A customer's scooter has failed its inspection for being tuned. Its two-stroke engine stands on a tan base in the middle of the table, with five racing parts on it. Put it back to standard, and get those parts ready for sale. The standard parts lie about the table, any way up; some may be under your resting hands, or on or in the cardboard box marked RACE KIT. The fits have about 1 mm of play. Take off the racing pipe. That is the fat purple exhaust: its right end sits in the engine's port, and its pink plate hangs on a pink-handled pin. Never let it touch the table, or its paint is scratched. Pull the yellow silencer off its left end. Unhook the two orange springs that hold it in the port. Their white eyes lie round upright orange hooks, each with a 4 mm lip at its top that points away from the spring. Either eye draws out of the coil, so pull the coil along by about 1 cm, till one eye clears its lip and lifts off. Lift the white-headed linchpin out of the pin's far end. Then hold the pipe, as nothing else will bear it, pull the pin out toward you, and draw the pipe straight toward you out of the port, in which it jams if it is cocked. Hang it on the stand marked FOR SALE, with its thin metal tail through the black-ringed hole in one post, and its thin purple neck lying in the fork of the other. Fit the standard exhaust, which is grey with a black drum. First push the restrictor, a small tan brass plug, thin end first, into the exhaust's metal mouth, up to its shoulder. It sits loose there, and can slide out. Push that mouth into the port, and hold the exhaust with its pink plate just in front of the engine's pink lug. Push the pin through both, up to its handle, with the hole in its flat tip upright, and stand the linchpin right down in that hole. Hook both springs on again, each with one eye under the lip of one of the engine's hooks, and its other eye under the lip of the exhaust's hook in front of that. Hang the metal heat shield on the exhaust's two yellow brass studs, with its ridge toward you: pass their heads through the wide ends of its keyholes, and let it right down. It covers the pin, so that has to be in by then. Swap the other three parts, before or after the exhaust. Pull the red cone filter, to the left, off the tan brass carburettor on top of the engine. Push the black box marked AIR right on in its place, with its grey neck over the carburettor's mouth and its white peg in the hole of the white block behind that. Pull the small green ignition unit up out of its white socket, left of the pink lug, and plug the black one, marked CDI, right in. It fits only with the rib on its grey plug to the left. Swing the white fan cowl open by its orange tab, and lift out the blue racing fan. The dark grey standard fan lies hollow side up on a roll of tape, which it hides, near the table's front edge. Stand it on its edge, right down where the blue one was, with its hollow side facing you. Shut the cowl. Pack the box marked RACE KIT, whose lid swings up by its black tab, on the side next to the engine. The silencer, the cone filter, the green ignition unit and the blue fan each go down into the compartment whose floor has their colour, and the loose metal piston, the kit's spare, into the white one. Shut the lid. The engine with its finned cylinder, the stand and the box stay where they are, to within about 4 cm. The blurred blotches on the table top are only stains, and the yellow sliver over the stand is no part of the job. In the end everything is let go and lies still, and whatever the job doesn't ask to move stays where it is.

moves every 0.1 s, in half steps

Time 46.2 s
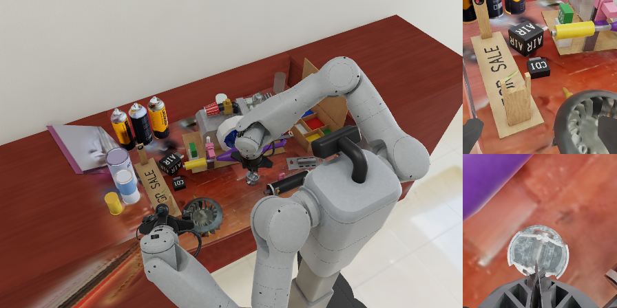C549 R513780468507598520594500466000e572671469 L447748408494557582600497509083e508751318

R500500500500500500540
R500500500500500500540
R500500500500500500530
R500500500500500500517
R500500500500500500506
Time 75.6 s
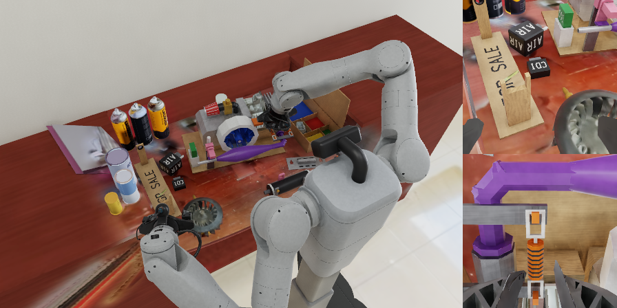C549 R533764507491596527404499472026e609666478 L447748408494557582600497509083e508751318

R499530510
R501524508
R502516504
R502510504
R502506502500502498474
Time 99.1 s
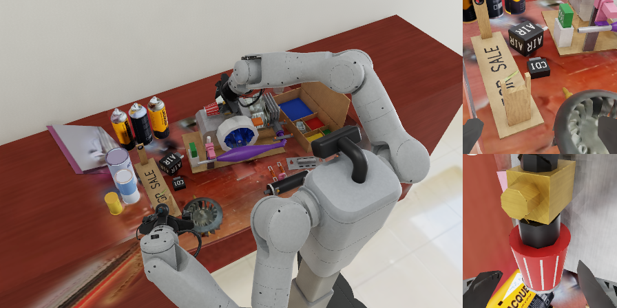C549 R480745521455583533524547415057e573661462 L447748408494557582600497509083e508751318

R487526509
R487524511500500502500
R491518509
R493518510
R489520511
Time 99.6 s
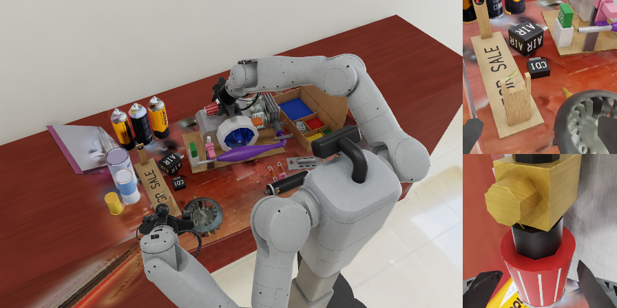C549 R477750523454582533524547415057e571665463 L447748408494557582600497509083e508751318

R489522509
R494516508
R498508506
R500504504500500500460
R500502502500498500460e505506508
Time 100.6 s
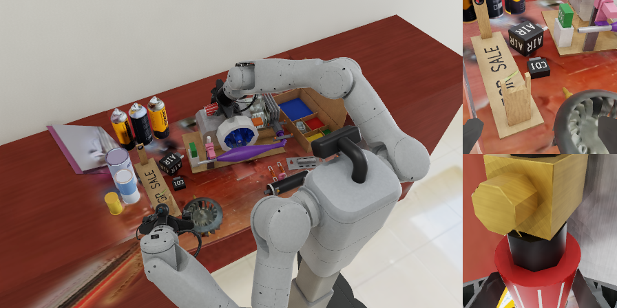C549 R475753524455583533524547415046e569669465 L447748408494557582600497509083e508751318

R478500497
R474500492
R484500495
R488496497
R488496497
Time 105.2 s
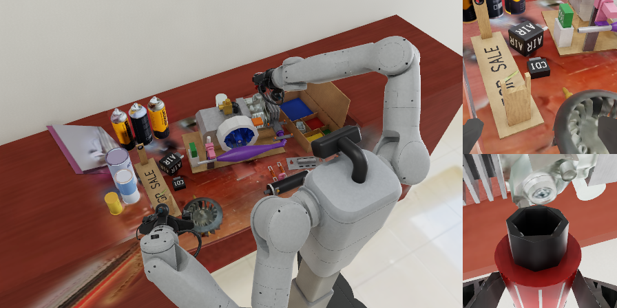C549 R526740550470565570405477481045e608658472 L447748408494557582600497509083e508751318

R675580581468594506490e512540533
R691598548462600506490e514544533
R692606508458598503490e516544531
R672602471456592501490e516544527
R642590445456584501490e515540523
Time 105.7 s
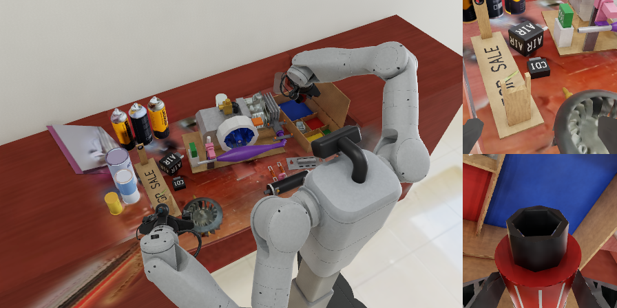C549 R572764552521588542429484568045e612668479 L447748408494557582600497509083e508751318

R606574434460570502490e513536519
R572552442468552500490e509528515
R540530462482532501490e505518508
R517512487494512500490e502508504
R506504498
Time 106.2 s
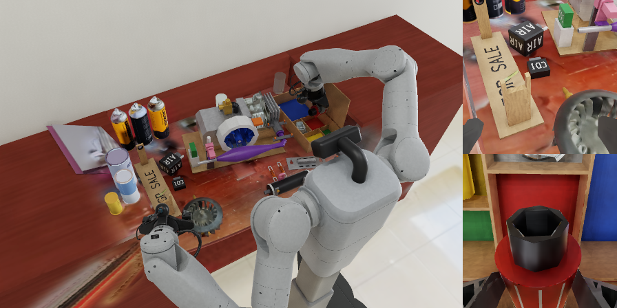C549 R585773542530594516455499589045e614673482 L447748408494557582600497509083e508751318

hold
hold
hold
R502514500
R502526500
R502532500
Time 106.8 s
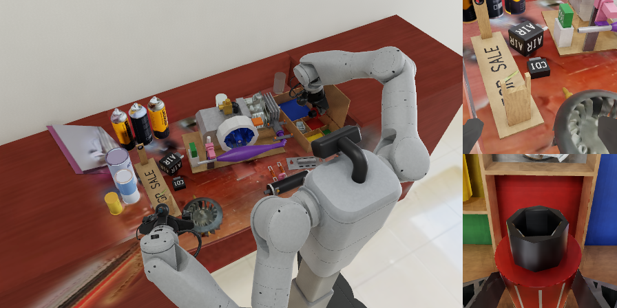C549 R585776542530594516455500589045e613675483 L447748408494557582600497509083e508751318

R500526500
R500526500
R500528500
R500530498
R498530500
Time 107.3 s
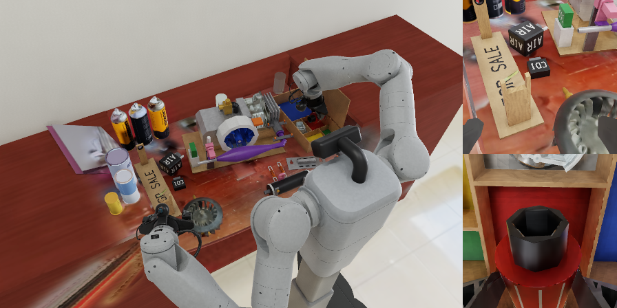C549 R585783542531594516455499589045e612678484 L447748408494557582600497509083e508751318

R498526500
R500526500
R498528500
R498522498
R498512498
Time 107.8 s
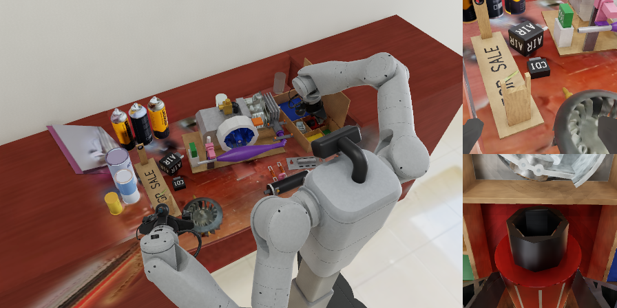C549 R585789542531594516455500589045e611682485 L447748408494557582600497509083e508751318

R498504500
R498502502500502500514
R498502502500502500508
R498502500500500500506
hold
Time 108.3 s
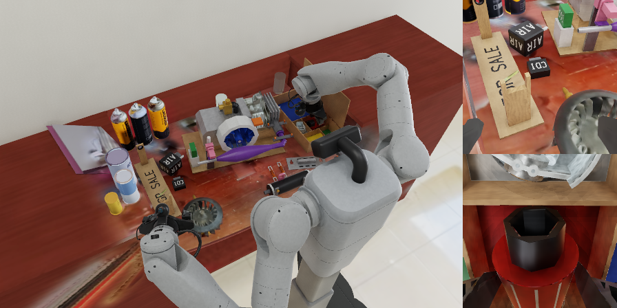C549 R585789542531594516456500590053e611681485 L447748408494557582600497509083e508751318

hold
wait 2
R498468498
R498434500
R498414506
R502416506
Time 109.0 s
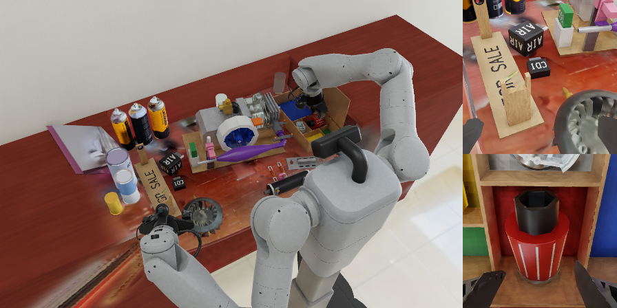C549 R584777542531594515455500589053e612676483 L447748408494557582600497509083e508751318

R504450504
R504482504
R506500498
R504500500
R504498502
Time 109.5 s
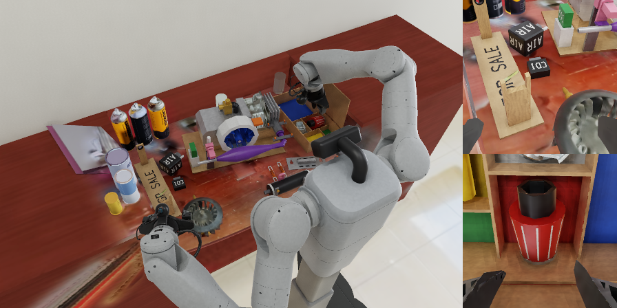C549 R584773542530594515455500589053e613673482 L447748408494557582600497509083e508751318

R504498502
R504498502
R504498502
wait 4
L500500502e498498500
L498498506498504504500e488496499
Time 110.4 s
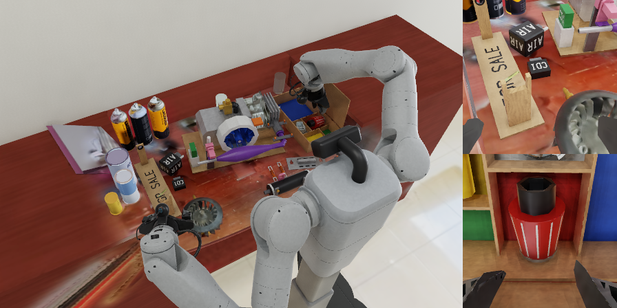C549 R585773542531594516455500589053e613673482 L447748408494558582600498509083e507750318

L497494514496508506500e476490499
L497490522491510509500e462484498
L494488530489514513500e452478499
L496486538489518517500e442470500
L495482544487520521500e434464502
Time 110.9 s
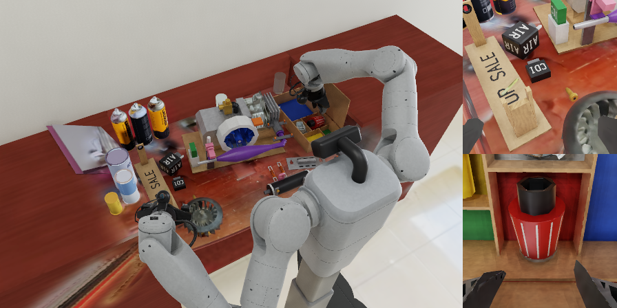C549 R585773542531594516455500589053e613673482 L446746415497563577600509497083e497745318

L497482548485522523500e426456505
L499482554482524525500e419448511
L502484558480528527500e415438519
L506482563478530531500e412430527
L508484567478530533500e414422535
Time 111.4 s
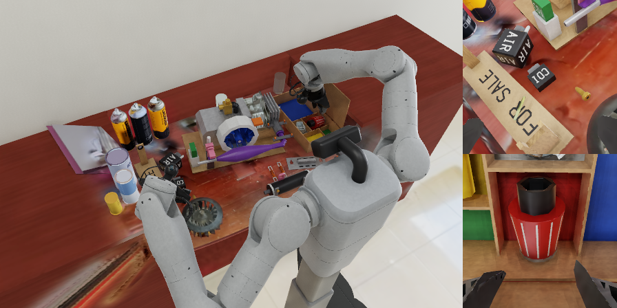C549 R585773542531594516455500589053e613673482 L446741429497574567591529472083e477731323

L514484569476532535500e417416545
L518488569476534535500e421410553
L524488572476534537500e428404562
L526492570476534539500e438400570
L532496570473536540500e447396581
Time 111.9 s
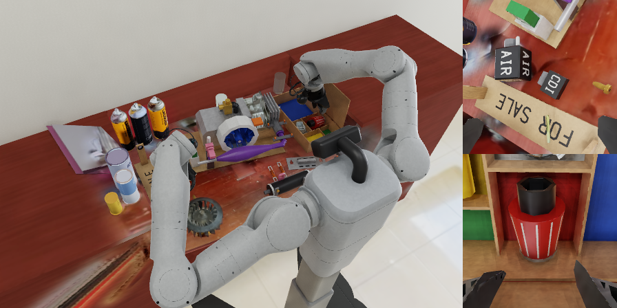C549 R585773542531594516455500589053e613673482 L451738446488585552566546441083e460708337

L534500568473536540500e458396590
L540508567473536540500e470398594
L536502562475536543500e486396597
L536498562477536545500e498398600
L538506559477536543500e510406603
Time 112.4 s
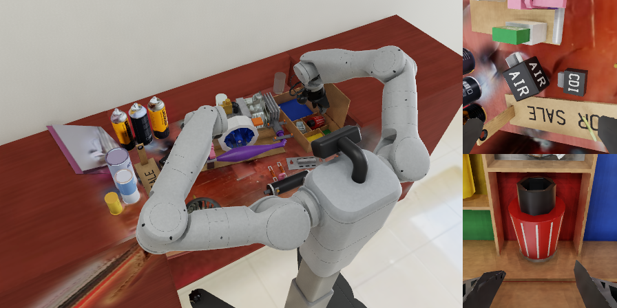C549 R585773542531594516455500589053e613673482 L460740462470587539526547416083e455683361

L543512553477536543500e522412602
L541514549477534541500e532420600
L539516545480532539500e542428597
L538516540482532539500e548436591
L536518534482530537500e555444586
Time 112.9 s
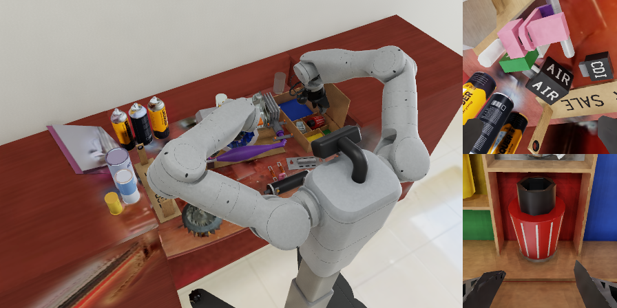C549 R585773542531594516455500589053e613673482 L469744473452580536486533407083e464665384

L534516532482528535500e559452580
L530514530484526531500e560462572
L528514526486524529500e558468564
L525514522488522527500e555476556
L523512519489520523500e551480547
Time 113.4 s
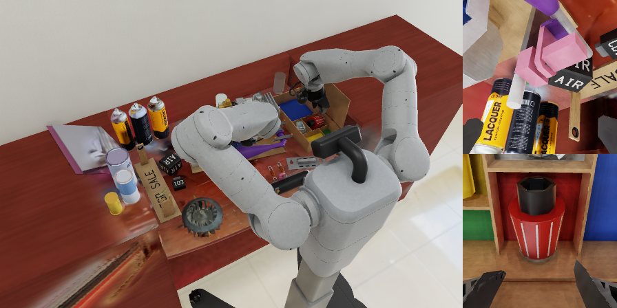C549 R585773542531594516455500589053e613673482 L477747479440571538460514409083e477657401

L519512515491516519500e544486539
L515508513493512516500e536490530
L511506509495510510500e527494520
L506504506498506506500e515496511
Le508498506
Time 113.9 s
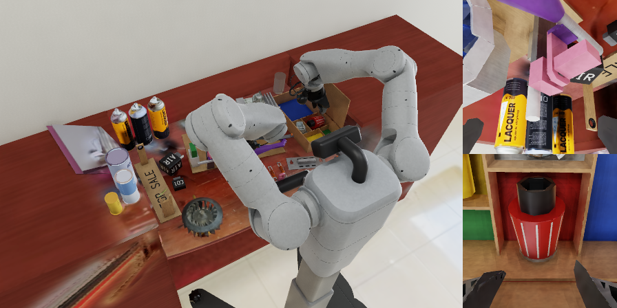C549 R585773542531594516455500589053e613673482 L479749482437567540451506413083e484654406

hold
hold
hold
hold
L500500500500500500460
L500500500500500500460
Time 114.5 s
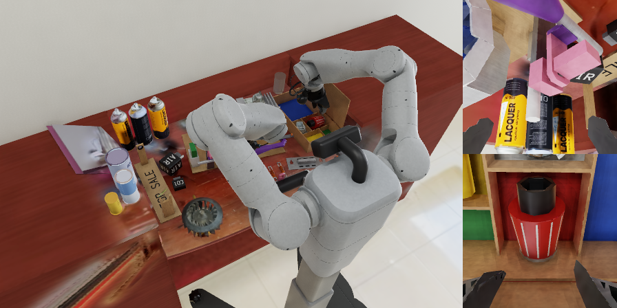C549 R585773542531594516455500589053e613673482 L479749482437567540451506413060e485654407

L500500500500500500460
L500500500500500500475
L500500500500500500487
hold
hold
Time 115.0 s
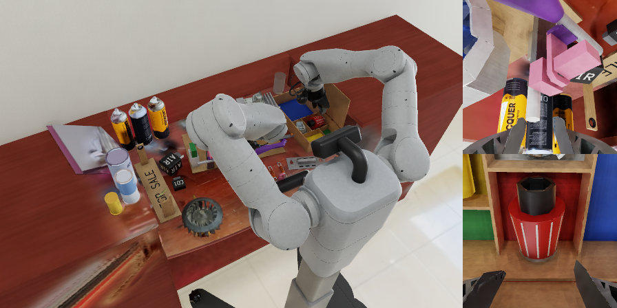C549 R585773542531594516455500589053e613673482 L479749482437567540451506413025e485655407

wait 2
L492506507500500504500
L485514513500500508500
L481520515498500508500
L481520513498500508500
L489514509
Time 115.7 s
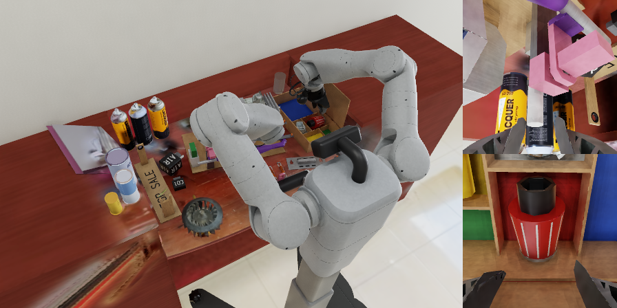C549 R585773542531594516455500589053e613673482 L476752485433563539451502413025e486656411

L490514507
L483516511
L481518509
L488514505
L494510502
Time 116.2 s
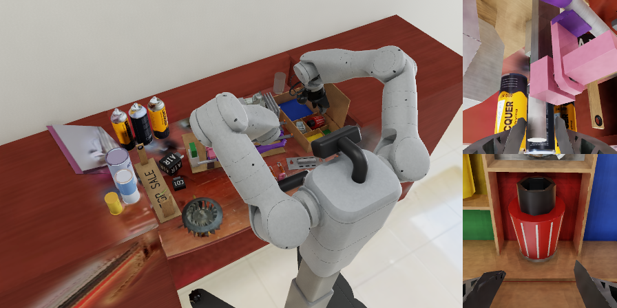C549 R585773542531594516455500589053e613673482 L473755487433562539451502413025e486658413

L496506502500500500475
L498502500500500500475
L500500500500500500488
L500500500500500500490
L500502500500500500490
L500502500500500500490
L500478498
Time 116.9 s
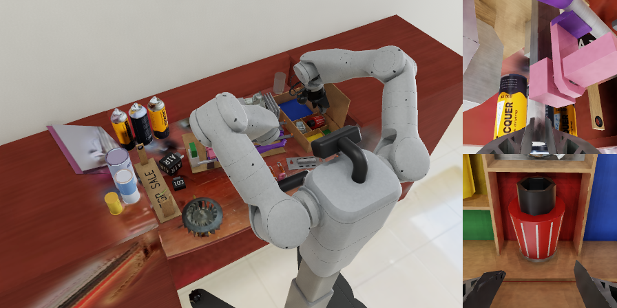C549 R585773542531594516455500589053e613673482 L472755487432562539451502413011e486658413

L500456496
L502448496
L502452498
L517452489502496494490
L527450482503494488490
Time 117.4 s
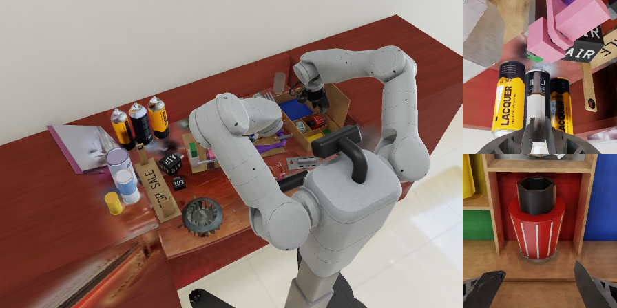C549 R585773542531594516455500589053e613673482 L474743485433564538453503412011e486653406

L546436473505494480490
L554426465507492476490
L535448482507496486490
L510480497
hold
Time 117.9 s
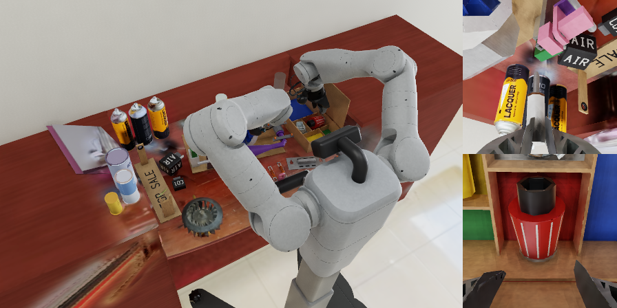C549 R585773542531594516455500589053e613673482 L482733480439570538457511410011e484649397

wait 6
L502506498500500498490e496502498
L504524494497500490490e488506497
L513552489493500478490e478514497
L519578481490500465490e468522496
L530596472487498455490e460528494
